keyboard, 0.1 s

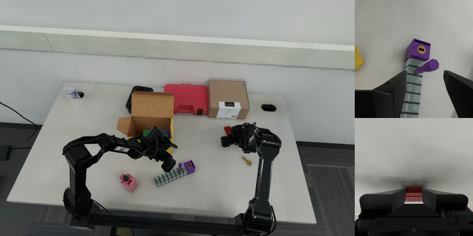R 347 1125 613, -18 74 65, -97 -1 -25, 26. L -10 960 402, 64 77 9, 51 -33 -80, 41. Camera 1136, 2 84 55, 100 -2 0

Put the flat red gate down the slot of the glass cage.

R> a2 r5 s1 x26
